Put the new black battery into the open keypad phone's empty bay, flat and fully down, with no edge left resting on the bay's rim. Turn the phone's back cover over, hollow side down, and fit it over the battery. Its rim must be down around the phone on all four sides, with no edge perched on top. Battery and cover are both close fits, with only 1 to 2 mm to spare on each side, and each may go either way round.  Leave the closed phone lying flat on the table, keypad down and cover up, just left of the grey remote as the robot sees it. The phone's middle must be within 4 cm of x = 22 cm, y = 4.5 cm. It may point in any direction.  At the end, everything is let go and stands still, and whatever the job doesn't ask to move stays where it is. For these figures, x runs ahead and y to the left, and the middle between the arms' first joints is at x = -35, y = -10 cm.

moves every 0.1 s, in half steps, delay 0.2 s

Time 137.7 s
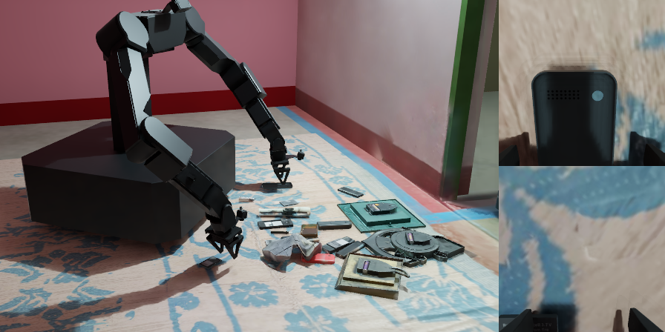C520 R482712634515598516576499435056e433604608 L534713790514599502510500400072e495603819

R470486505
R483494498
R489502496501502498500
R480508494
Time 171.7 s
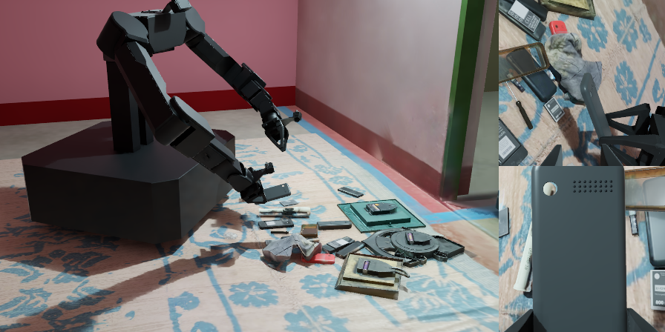C520 R512682675556570545520541411051e454591612 L529651708526560424458436435022e498603816

R496562528477498508490 L489524533536492496500
R500560525477500508490 L486522526534494496500
R496558526477500508490 L486520520532494495500
R495554524479500507490 L484518510530494495500
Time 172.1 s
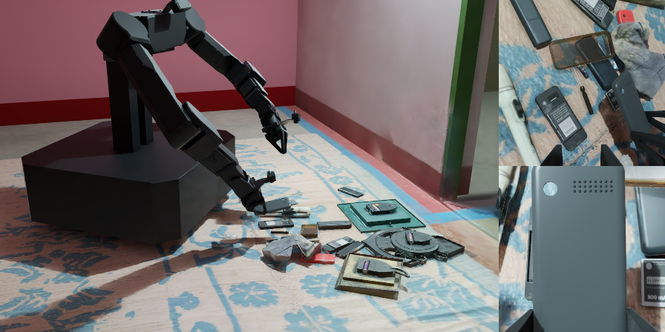C520 R513694678552579532518526405051e460597622 L531658719535577447465458416022e501601815

R495536522487498505490 L481510496516500498500
R496530517 L484506494514500499500
R496528511e490528517 L490510509520496497500
R493532512e486530518 L488510503518500498500
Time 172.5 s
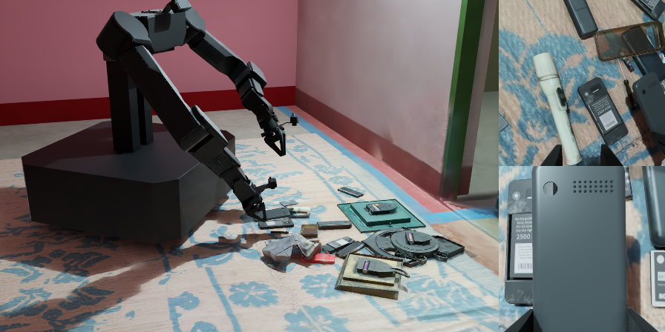C520 R512702682549584522517516403051e464602630 L531661723539584463469475408022e504600810

R490524517 L488508495510502500500
R499508515 L492508500510500500500
R506498509 L495508503514498499500
R503498505 L496510501514498497500
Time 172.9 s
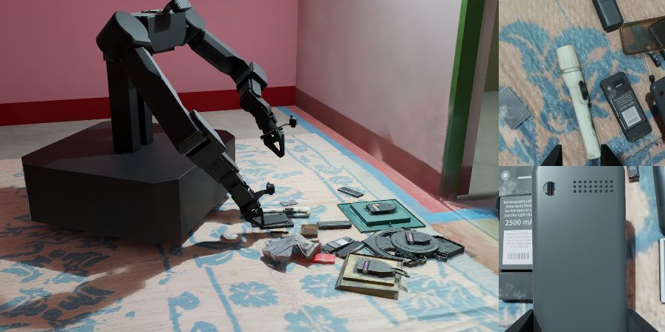C520 R511708682548585521517514402051e462606633 L530663726541588475472486405022e507600806

R504498507 L498510500512498497500
R504498507 L495514505514498499500
R504498507 L497510505512498497500
R502498508 L499504494
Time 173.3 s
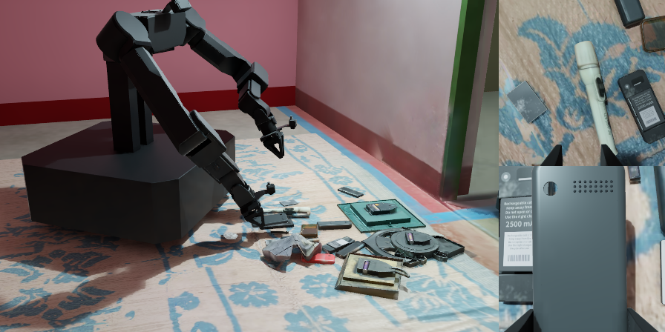C520 R511708683548585521517514402051e463606633 L530665729543589486476497403022e509600801

R499500506 L496502493
R497500505 L497502495
R497500503 L497502495
L497502495
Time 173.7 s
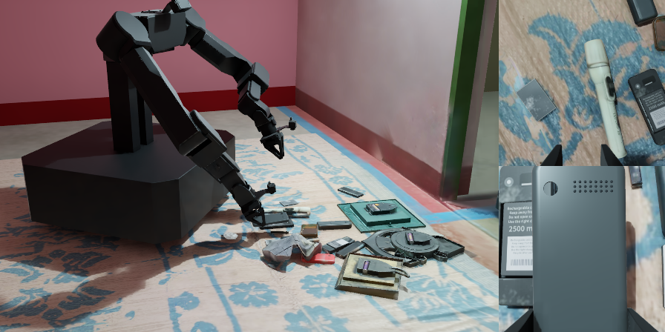C520 R512707683548585521517514402051e463606634 L530665729543589490477500403022e510600799

L497502495
hold
hold
hold
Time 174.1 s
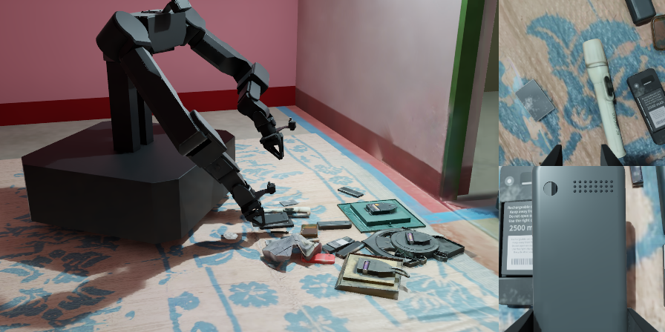C520 R511707683548585521517514403051e463606634 L530666729544589490476500403022e510600799

hold
R499506506500500502490
R501512512503500503490
R500514518
R504512507
R505510503
R507508503
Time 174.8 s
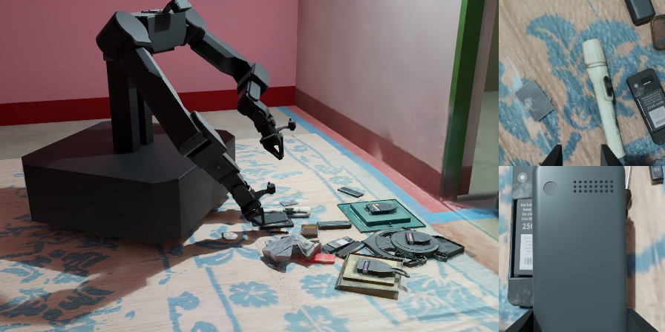C520 R511709687547585523518516403051e463607636 L530666729544589490476500403022e510600799

R509508510
R507508511
R505506503
R503504495
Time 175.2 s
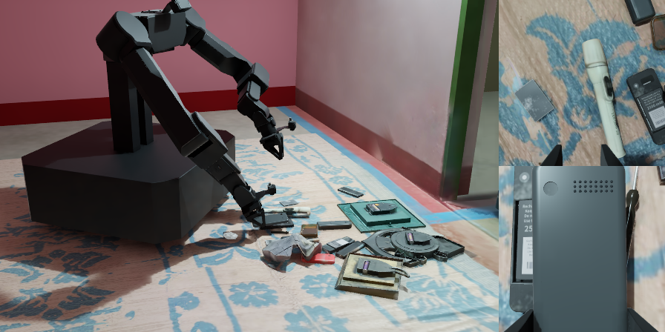C520 R512710688547585523518516403051e463608638 L530666729544589490476500403022e510600799

R504502493
R503502493
R503500495
hold
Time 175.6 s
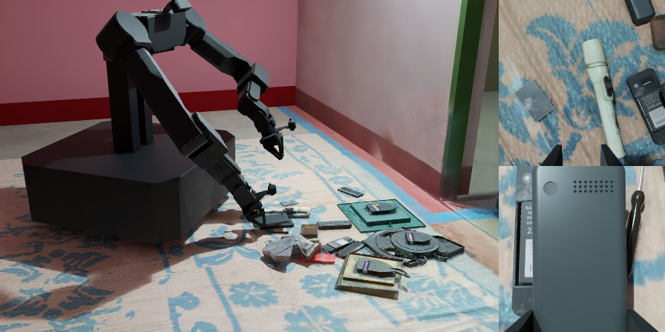C520 R512711689547585523518516403051e464609639 L530666729544589490476500403022e510600799

hold
R504508507499502502490
R509514519499504502490
R511516530
R506516535
R506516523
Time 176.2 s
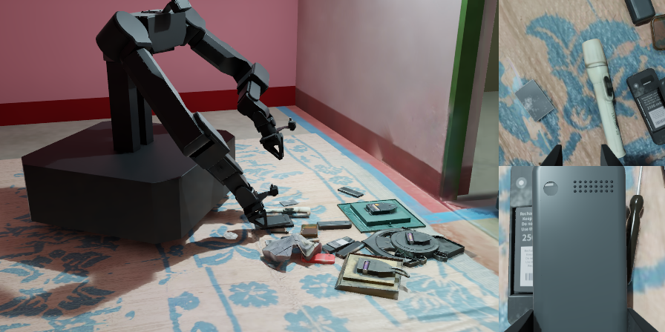C520 R513712689547586521516515402051e464609641 L530666729544589490476500403022e510600799

R507514519
R504510516
R502508516
R501508512
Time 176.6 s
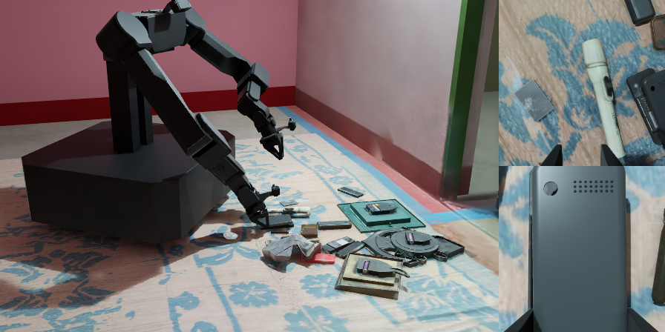C520 R515714694547586521516515402051e465612647 L530666729544589490476500403022e510600799

R501506512
R500504510
R498504511
R498504509
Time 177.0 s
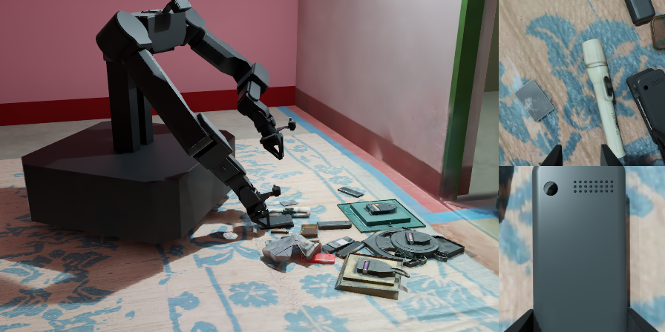C520 R516715697547586521516515402051e466613650 L530666729544589490476500403022e510600799

R496504509
R500502508
R504502507
R508502506
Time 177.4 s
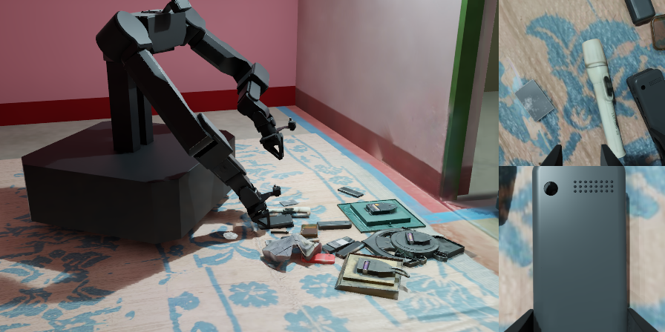C520 R516716697547586521516515402051e466613651 L530666729544589490476500403022e510600799

R510502506
R510500506
R510500506
R507500504
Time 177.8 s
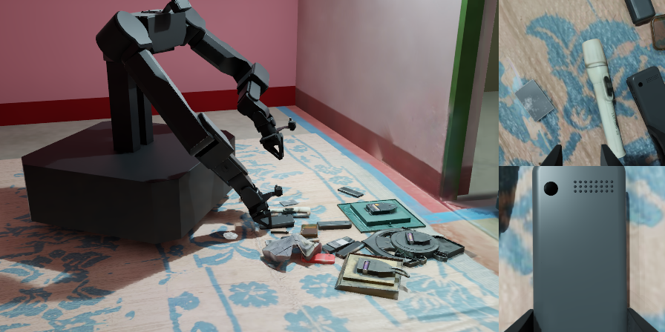C520 R518716698547586521516515402051e467613653 L530666729544589490476500403022e510600799

R503500503
hold
hold
hold
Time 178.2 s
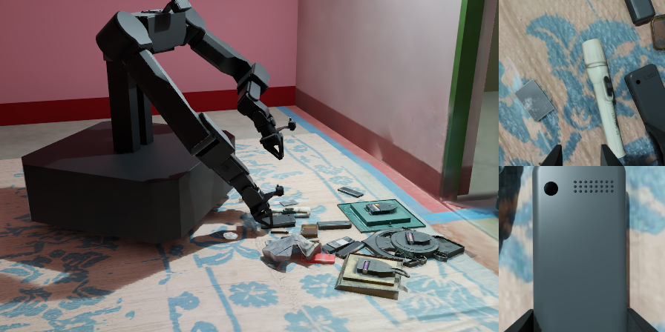C520 R519716699547586521516515402051e467613654 L530666729544589490476500403022e510600799

R500500502500500502514
R500500502500500502514
R500498502500498500511
hold
hold
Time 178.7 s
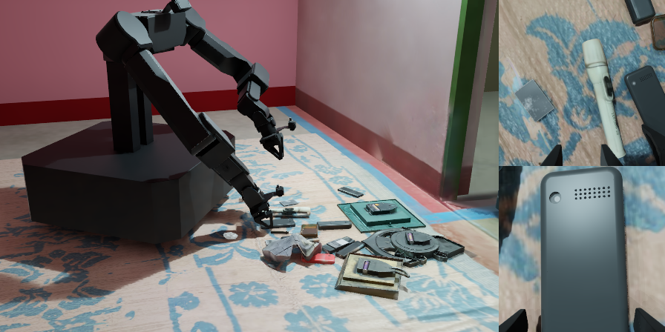C520 R519716699546586521515516402062e467613654 L530666729544589490476500403022e510600799

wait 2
R500486500
R500472500
R491444504
R485422495
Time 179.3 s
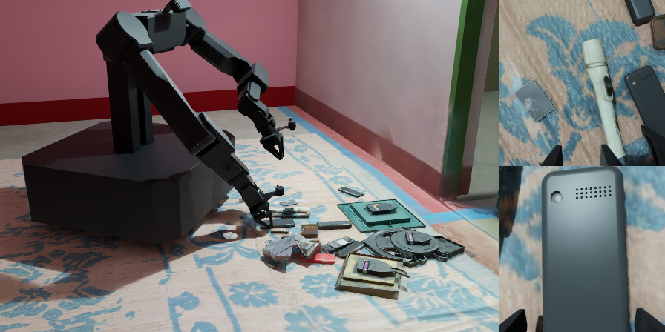C520 R518716699546586521515515402063e467613654 L530666729544589490476500403022e510600799

R466416494
R450416504506498501500
R459448516509496502500
R480474519508496500500
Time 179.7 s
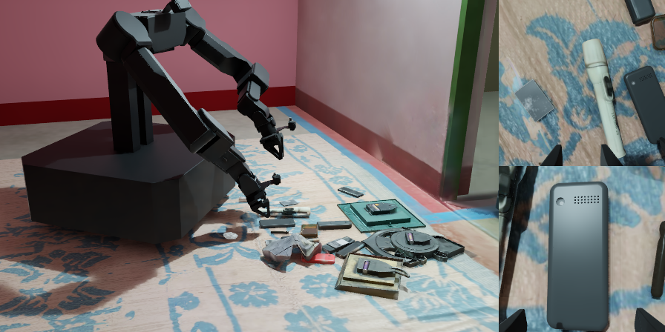C520 R514703697547586518515513402063e467607643 L530666729544589490476500403022e510600799

R501492504
R504494499
R502494500
R502494500
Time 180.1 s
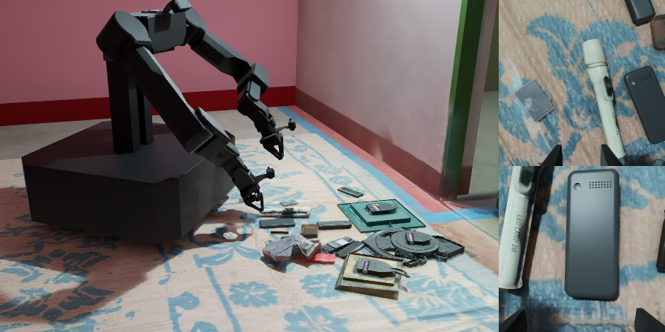C520 R510699698546586521516516403063e466605638 L530666729544589490476500403022e510600799

R502494501
R502496501
R502498500
hold
hold
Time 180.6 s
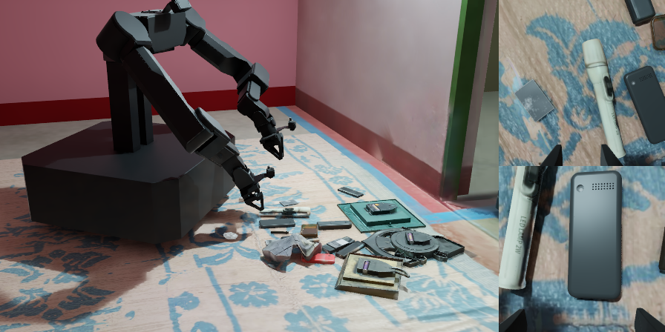C520 R510699698546586522516516403063e466605638 L530666729544589490476500403022e510600799

hold
R502486500
R502472500
R505452485501488494500 L494508493499498504500
R503446462501480487500 L489518486499496506500
R504454437498480484500 L474536469501490512500
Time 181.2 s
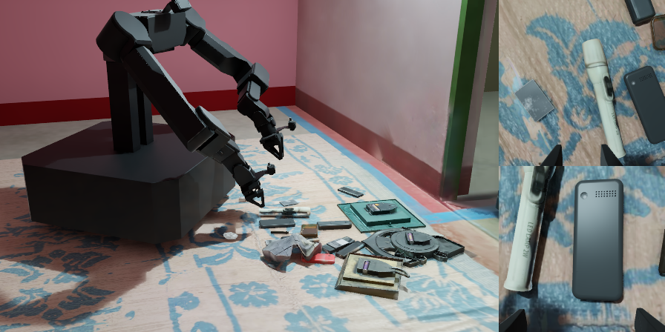C520 R511696699546586522516516403063e467604637 L530666729544589490476500403022e510600799

R495468437497482488500 L461550458500486516500
R491478453498482492500 L454556455500486516500
R496474450498482490500 L456550463502486516500
R501470434497480486500e468468442 L466546469501486514500
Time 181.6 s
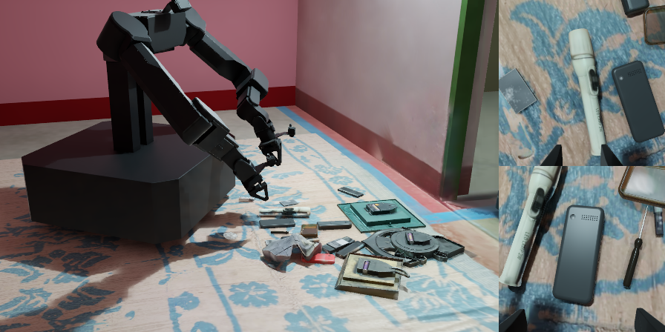C520 R513685690551581530531516406063e465594625 L526671722539592492482499402022e508605791

R499476436498486490500e465476447 L471536474500490510500
R498480431498490492500 L465542473501490512500
R504470439500484490500 L462546470501488514500
R510468438497486488500 L464542470501490514500
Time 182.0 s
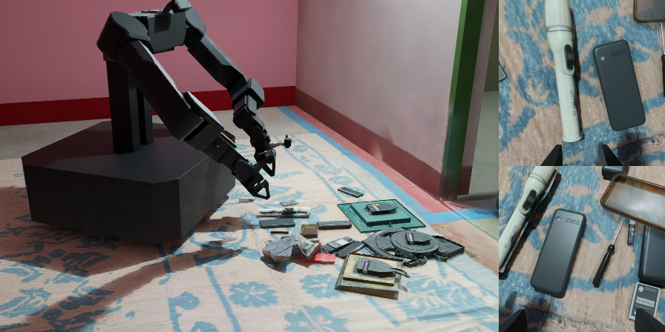C520 R513680679553577536543513411063e461588615 L521678715533594495489498401022e504613782

R505476427495486489500e463472457 L459544467501490514500
R496482425496482491500e457476457 L462548470503488512500
R505484427498492490500 L463546476503488512500
R510484420495490489500 L459552473502488516500
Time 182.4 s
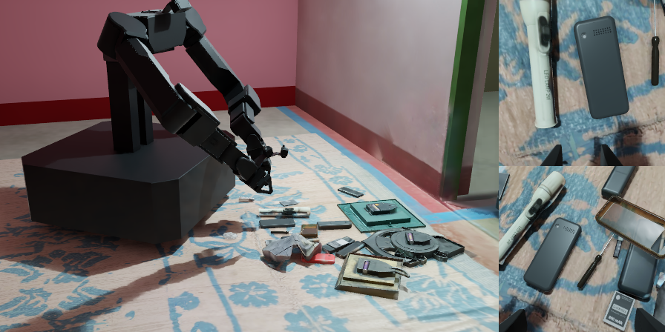C520 R513672672553572546557511418063e456581608 L516684707528596497496498400022e500618774

R513474423494482485500 L465556473502486516500
R514482429493492489500 L474546484503488512500
R508490422492492492500e472484478 L468552487503490514500
R496488433496482491500e473486480 L472558488501488514500
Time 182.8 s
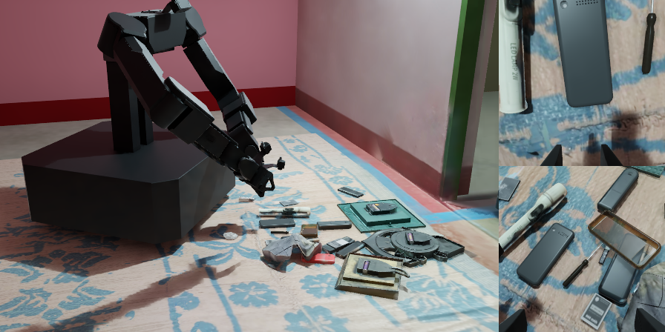C520 R514666664553566553566507425063e452576603 L511691701522597498502498400022e494623767

R509488436498494490500 L478548495503488512500
R507506451493502497500 L476546502503490514500
R503508479 L484546504503490512500
R499506488 L487548507505488511500
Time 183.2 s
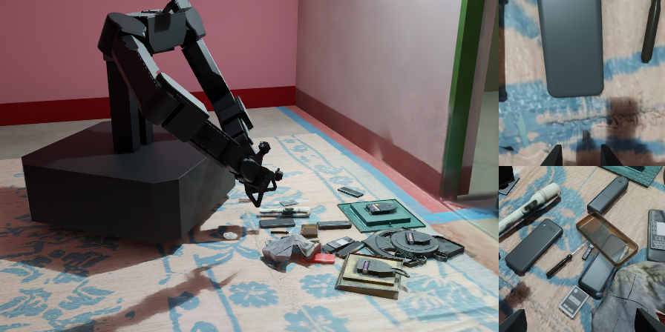C520 R515662653553563557572502431063e448572600 L507700697516599500508498400022e489626760

R499506488 L483536506502492510500
R500506490 L483530508502496508500
R500506490 L488528509
R500506490 L487528507
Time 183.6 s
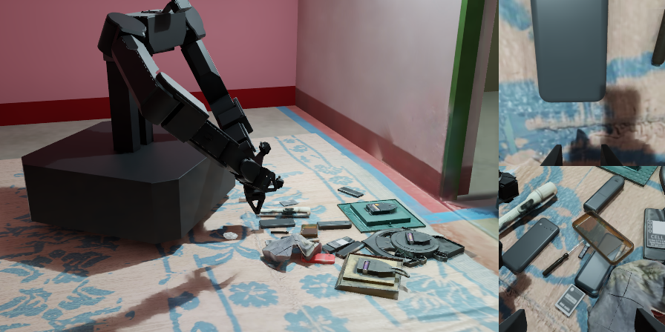C520 R515662652553563556572502430063e447572599 L507706696512599501512500401022e488626756

R500506492 L485524506
R501504494 L484524504
R499502496 L485526506
L483524508
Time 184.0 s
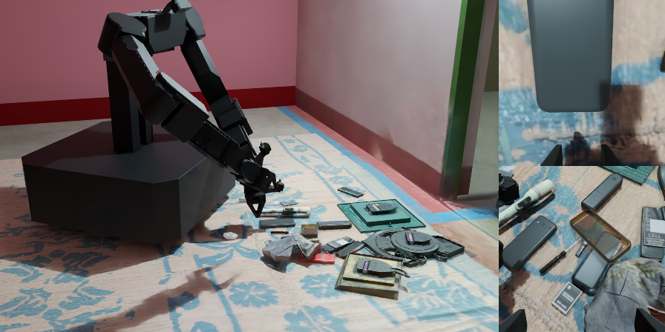C520 R516662651553564556572501430063e447572599 L507709696511599501512500401022e487627755

Re493506497 L483516508
Re493508497 L483512506
L486508503
R494508499 L486508503
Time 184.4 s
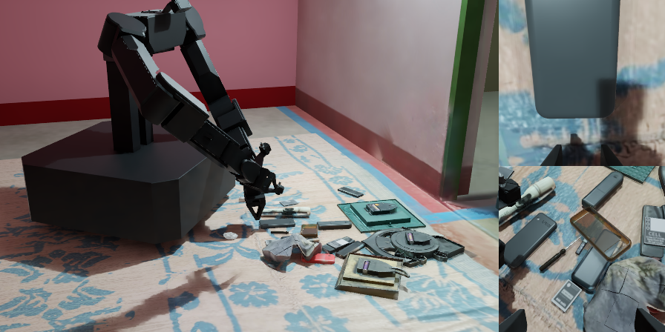C520 R515663651553564556573500431063e447572599 L507711697511599502513500401022e487627754

R492510500 L486506503
R496506501 L486506503
L488506503
L494504501
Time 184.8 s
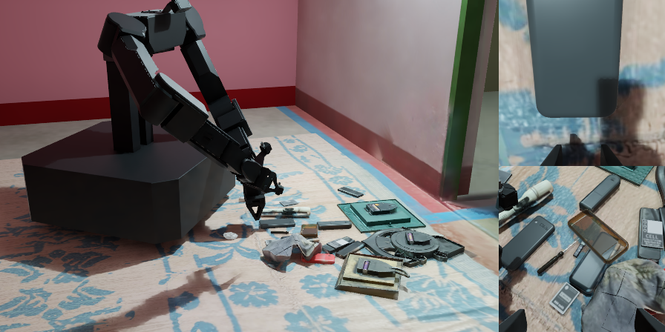C520 R516662651553564555572500431063e447572599 L506712697510599502513501401022e486627755

hold
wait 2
L498514500
L498526500
L499528504
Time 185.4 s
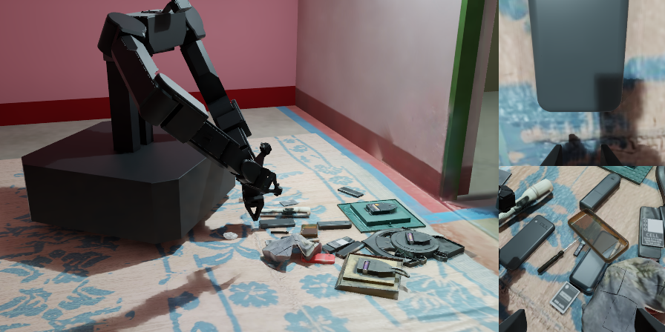C520 R516662651553564555572500430063e447573599 L505712697509600502513501401022e486627755

L505524505502500500500
L510516506
L512510505
L519502502
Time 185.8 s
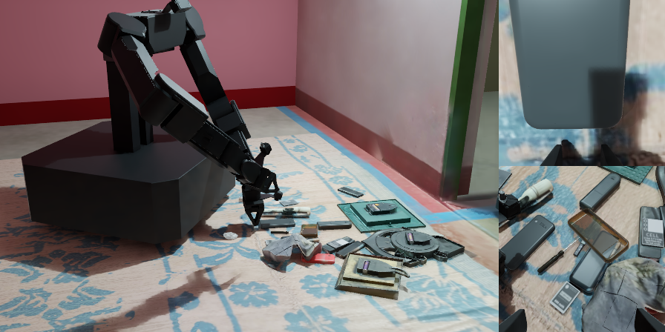C520 R516662651553564555572500430063e447573599 L505717697510600501513500401022e485627752

L525498500501500496500
L533496500501498494500
L541494499500494492500
L551494500502494489500
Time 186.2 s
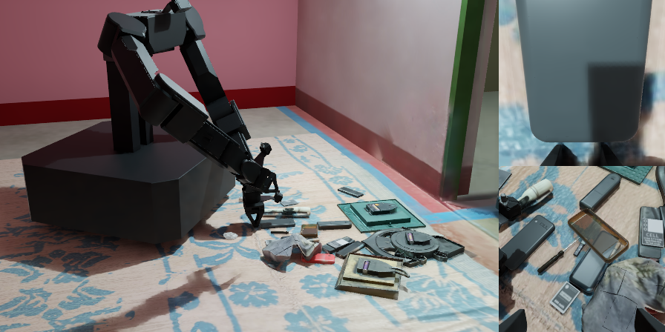C520 R516662651553564555572500430063e447573599 L506719698509600502513501401022e485627751

L562494502501494485500
L573494505500494484500
L500500500500500500500
L500500500500500500500
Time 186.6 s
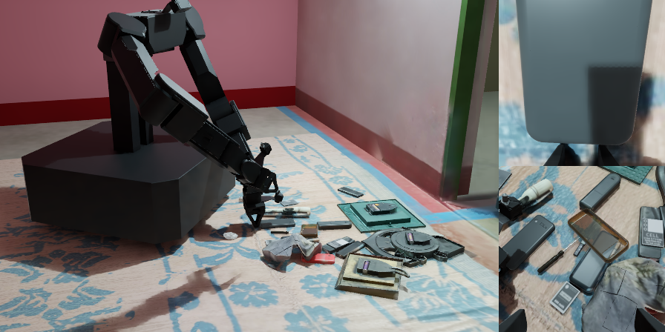C520 R516662651553564555572500430063e447573599 L506719698509600505518503402020e484627749

L501498512506498501500
L501498506
hold
hold
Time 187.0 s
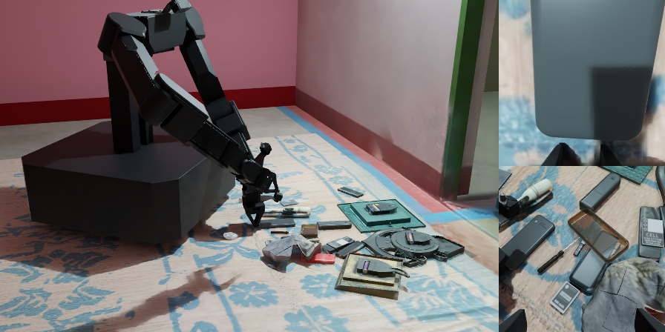C520 R516662651553564555572500430063e447573599 L505719698508599506518504402021e484627749

L506496499496506499500
L507490496491514496500
L515490503495510495500
L522496513499504496500
L521498511
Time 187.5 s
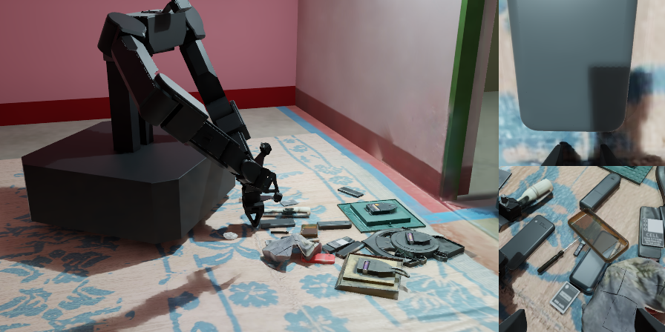C520 R516662651553564555572500430063e447573599 L505718696509600502515501401021e485627750

L527496508501502494500
L529498508502500491500
L525498510503500493500
L527498510503498493500
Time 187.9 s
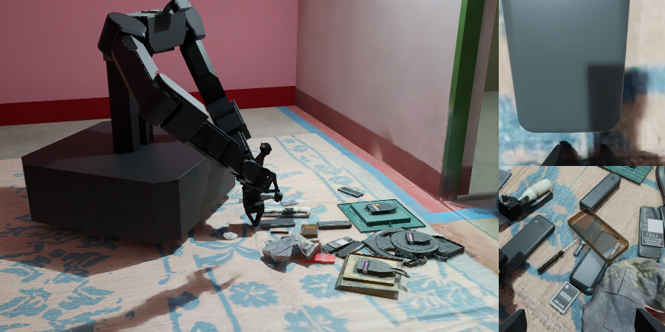C520 R516662651553564555572500430063e447573599 L506718696509600500513499401021e485627752

L532494507502498491500
L530494507503498493500
L532494505503498493500
L537492501502496491500
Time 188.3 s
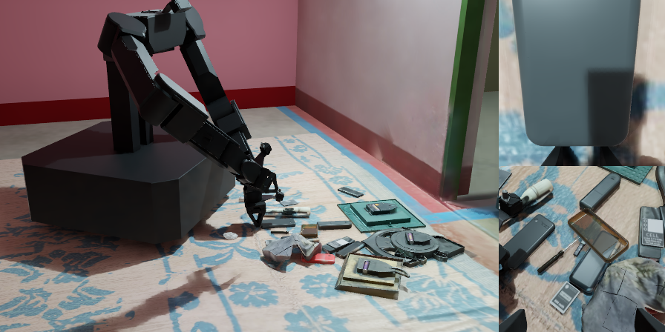C520 R516662651553564555572500430063e447573599 L507718697511599502514500401021e485627752

L537490499502496491500
L534490496500498492500
L534490496500498490500
L534490498502498491500
